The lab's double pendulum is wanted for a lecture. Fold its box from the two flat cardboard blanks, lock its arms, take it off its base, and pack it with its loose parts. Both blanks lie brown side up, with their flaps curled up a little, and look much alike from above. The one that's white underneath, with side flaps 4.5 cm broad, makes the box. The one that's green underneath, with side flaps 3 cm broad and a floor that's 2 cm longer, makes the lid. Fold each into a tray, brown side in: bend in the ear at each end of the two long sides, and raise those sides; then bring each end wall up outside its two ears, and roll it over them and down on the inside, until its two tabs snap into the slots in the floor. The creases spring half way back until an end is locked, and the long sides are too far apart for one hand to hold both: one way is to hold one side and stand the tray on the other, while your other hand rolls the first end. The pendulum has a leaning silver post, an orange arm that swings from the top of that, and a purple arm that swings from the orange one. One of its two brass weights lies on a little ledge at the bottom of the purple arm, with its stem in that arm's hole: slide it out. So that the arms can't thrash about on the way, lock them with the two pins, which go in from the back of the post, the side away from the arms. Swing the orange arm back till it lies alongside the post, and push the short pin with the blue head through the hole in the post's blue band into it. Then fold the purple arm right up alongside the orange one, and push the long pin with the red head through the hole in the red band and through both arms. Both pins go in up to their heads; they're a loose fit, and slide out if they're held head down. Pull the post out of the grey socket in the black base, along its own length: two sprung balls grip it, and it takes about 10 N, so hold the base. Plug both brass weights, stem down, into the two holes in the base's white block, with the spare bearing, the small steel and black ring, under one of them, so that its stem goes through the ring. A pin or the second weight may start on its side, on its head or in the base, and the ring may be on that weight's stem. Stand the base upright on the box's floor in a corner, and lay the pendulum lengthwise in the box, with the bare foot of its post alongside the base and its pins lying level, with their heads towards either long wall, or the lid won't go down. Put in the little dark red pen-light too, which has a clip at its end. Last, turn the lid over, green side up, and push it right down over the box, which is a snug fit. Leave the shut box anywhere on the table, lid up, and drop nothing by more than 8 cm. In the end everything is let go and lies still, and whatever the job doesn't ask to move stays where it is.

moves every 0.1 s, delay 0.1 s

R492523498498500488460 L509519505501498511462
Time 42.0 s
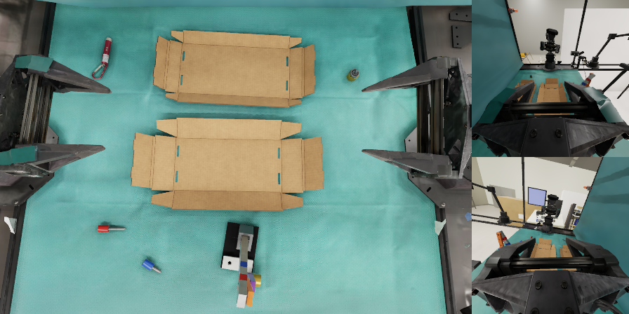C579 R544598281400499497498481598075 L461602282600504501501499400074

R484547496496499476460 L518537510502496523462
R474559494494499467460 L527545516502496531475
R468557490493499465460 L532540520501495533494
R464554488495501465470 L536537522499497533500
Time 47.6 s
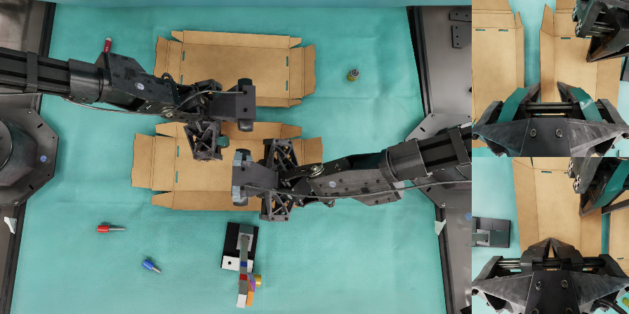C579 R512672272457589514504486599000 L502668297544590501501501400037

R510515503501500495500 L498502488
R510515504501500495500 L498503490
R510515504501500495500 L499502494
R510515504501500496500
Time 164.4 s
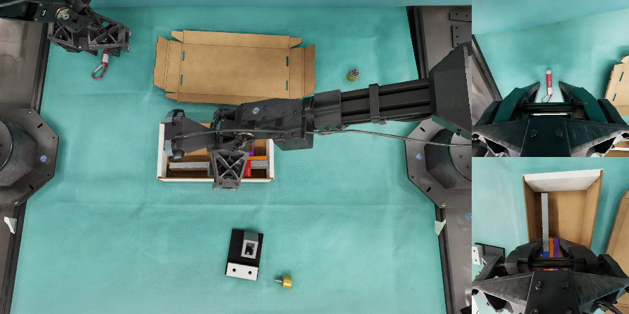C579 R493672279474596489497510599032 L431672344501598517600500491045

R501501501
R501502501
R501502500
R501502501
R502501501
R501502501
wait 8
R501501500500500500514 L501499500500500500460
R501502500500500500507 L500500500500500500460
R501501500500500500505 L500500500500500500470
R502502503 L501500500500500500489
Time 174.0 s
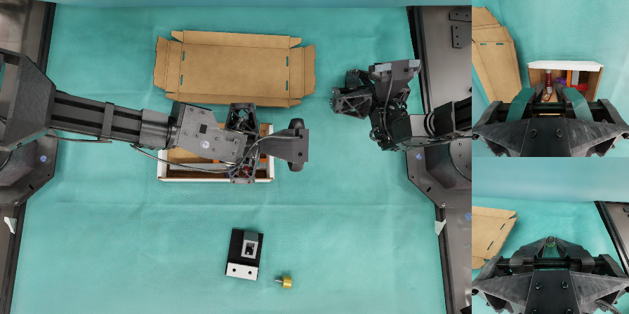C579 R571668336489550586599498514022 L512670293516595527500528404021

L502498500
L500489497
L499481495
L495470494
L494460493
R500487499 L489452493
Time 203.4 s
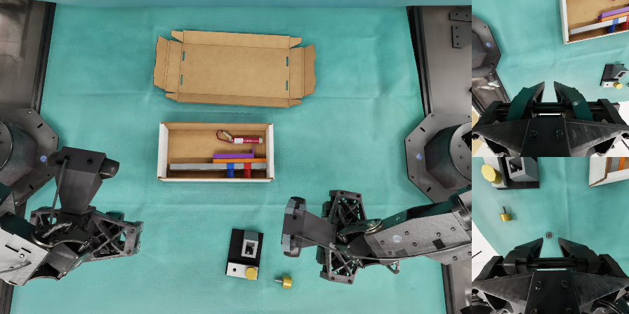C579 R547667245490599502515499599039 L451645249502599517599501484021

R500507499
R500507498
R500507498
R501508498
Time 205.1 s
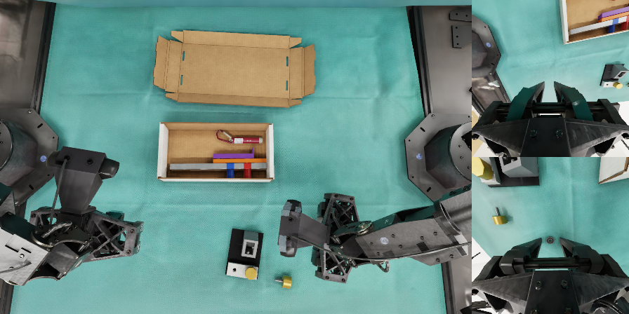C579 R547674244489599502515500599043 L451645249502599517599501484021

R500498499
R499499499500500500460
R499499498499500501460
R499499499499500501470
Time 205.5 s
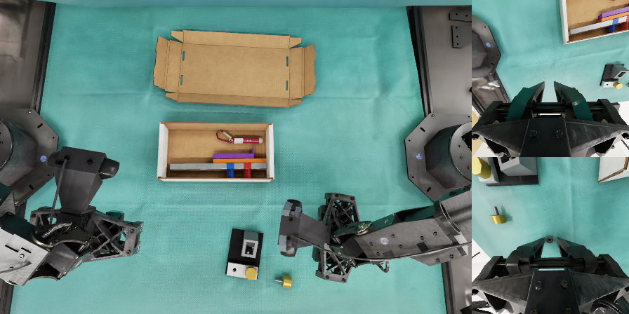C579 R547674244490599502515499599019 L451645249502599517599501484021

R499499499500500501482
R500499500500500500482
R500499500500500500482
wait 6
R497479498499500501490
R495459498
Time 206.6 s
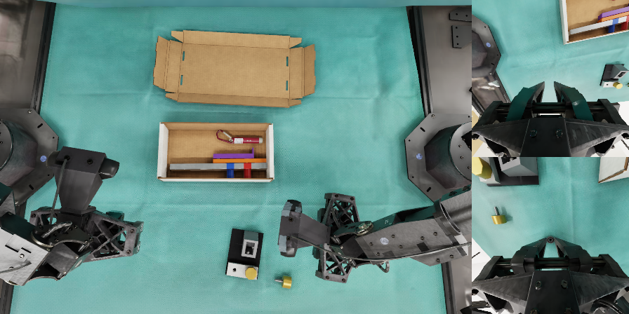C579 R547672244490599502515499599019 L451645249502599517599501484021

R478456492498500503490
R465465487498500504490
R452480482499501502490
R447493482
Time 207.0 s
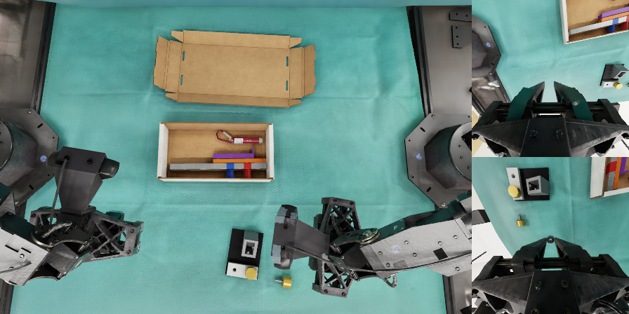C579 R539660240487599500515502599019 L451645249502599517599501484021

R446500483502501498490
R445501483
R445502482
R444503482
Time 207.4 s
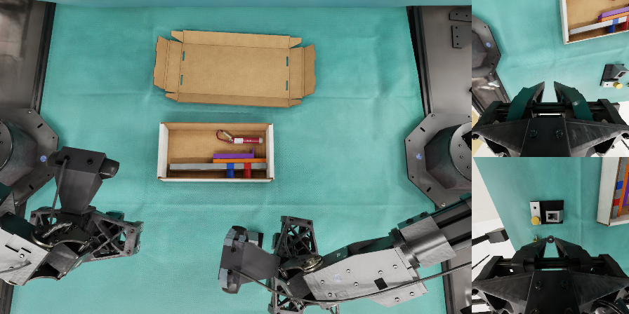C579 R521659232488599502515500599019 L451645249502599517599501484021

R449511485500500500490
R455520488500500499490
R472516495
R486506500
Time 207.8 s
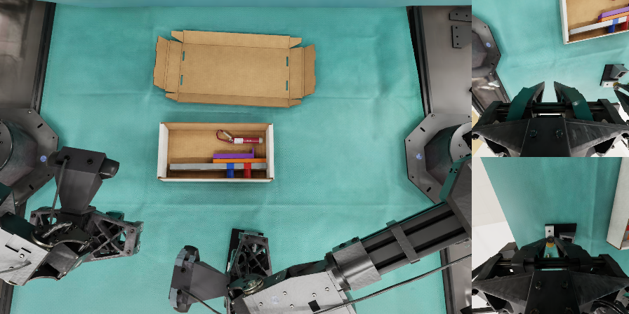C579 R505666225490599503515499599019 L451645249502599517599501484021

R493498502
R495497502
R496497503
R497498503
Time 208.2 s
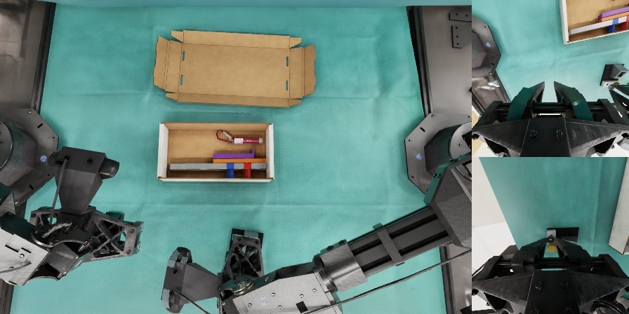C579 R504665225490599502515499599019 L451645249502599517599501484021

R497499502
hold
hold
hold
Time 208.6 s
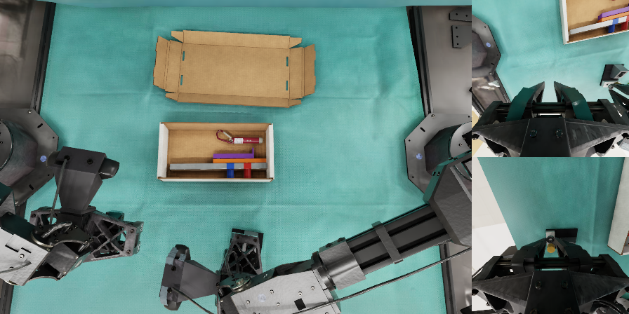C579 R503665226490599502515499599019 L451645249502599517599501484021

hold
R500502500
R502506499
R503509499
R504510500
R506512501
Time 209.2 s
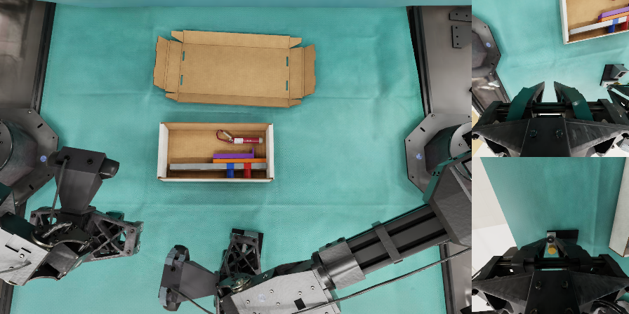C579 R502666225488599501515501599019 L451645249502599517599501484021

R505513501
R505511501
R505508501
R504505501
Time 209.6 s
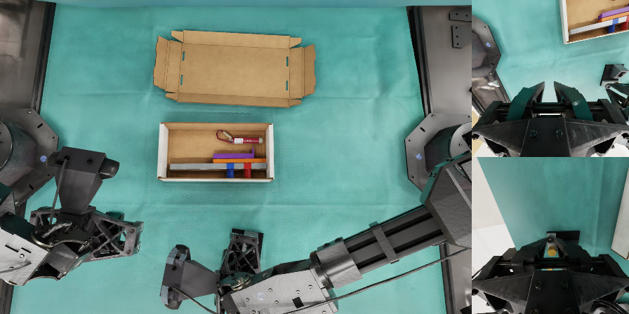C579 R502668225488599501515501599019 L451645249502599517599501484021

R505505501
R503503501
R503503500
R502502500
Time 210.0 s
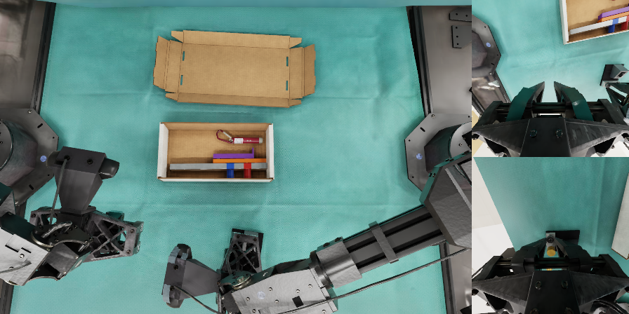C579 R503669226489599502515500599019 L451645249502599517599501484021

hold
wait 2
R501500499500500500514
R500499499500500500512
R500499500500500500509
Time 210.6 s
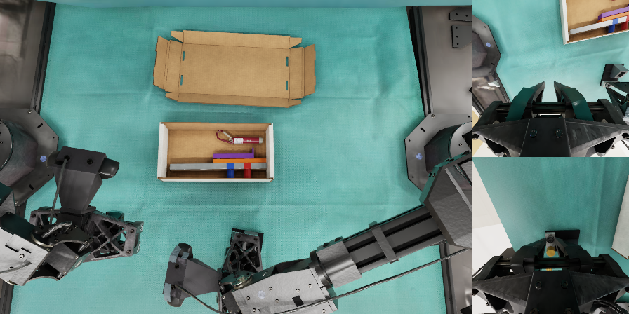C579 R504669226489599502515500599024 L451645249502599517599501484021

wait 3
R500499498
hold
R505481500502501501500
R508461500503502503500
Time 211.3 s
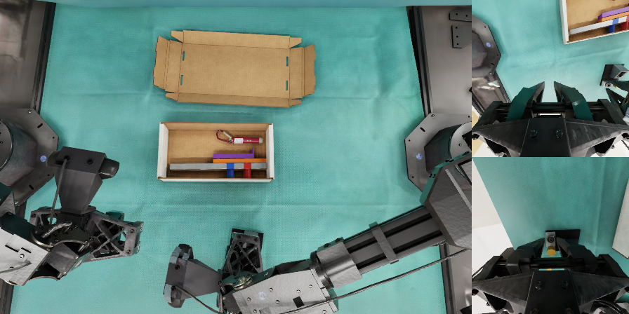C579 R504669226490599503516498599029 L451645249502599517599501484021

R516459497511506512500
R520466495517509521500
R525482492519507526500
R525489493519504528500
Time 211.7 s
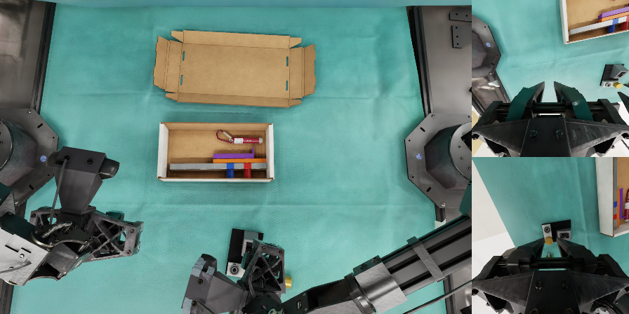C579 R511660225474594522529486595029 L451645249502599517599501484021

R523490496515500530500
R521490498512498531500
R521491498507494531500
R522492496504490530500
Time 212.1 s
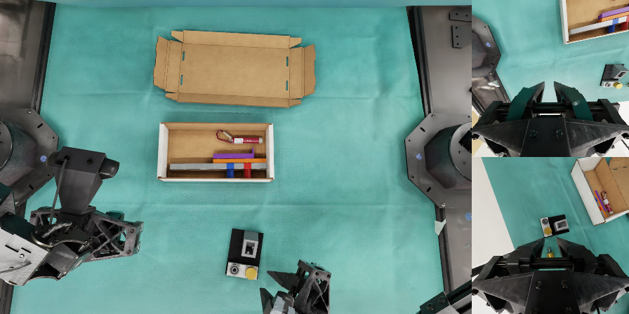C579 R520658223443574535537485592029 L451645249502599517599501484021

R521494495499486527500
R521496495497484524500
R520506496496484518500
R520516497497484513500
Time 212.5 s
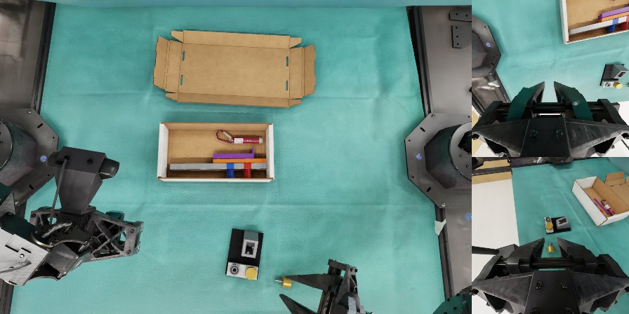C579 R528657221419555521525500597029 L451645249502599517599501484021

R512512498499489507500
R506506501502494503500
R501502503503498501500
R501502504
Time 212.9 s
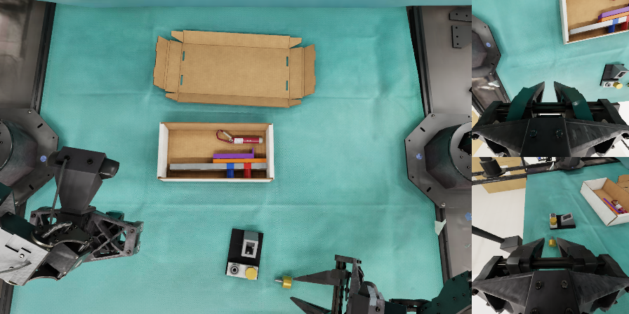C579 R531659219415551512516504599029 L451645249502599517599501484021

R501503504
R501502504
R501502503
R500502502
